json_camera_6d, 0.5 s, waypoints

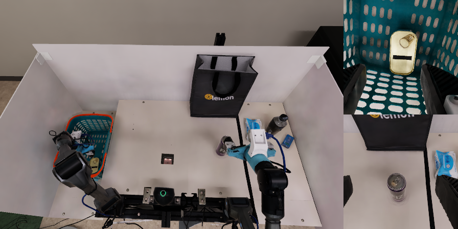R 283 103 767, 0 -33 95, 100 -1 0, 92. L -486 232 1071, 1 50 87, 99 -12 6, 60. Camera 1198, -1 -53 -85
{"right": {"position": [0.283, 0.103, 0.767], "rotation": [-0.005, -0.945, -0.326, 1.000, -0.006, 0.001], "gripper": 0.092}, "left": {"position": [-0.486, 0.232, 1.071], "rotation": [-0.131, -0.858, 0.497, 0.991, -0.118, 0.057], "gripper": 0.060}}

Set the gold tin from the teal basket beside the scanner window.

{"right": {"position": [0.283, 0.103, 0.767], "rotation": [-0.005, -0.945, -0.326, 1.000, -0.006, 0.001], "gripper": 0.092}, "left": {"position": [-0.469, 0.313, 1.168], "rotation": [-0.074, -0.832, 0.550, 0.997, -0.079, 0.014], "gripper": 0.082}}
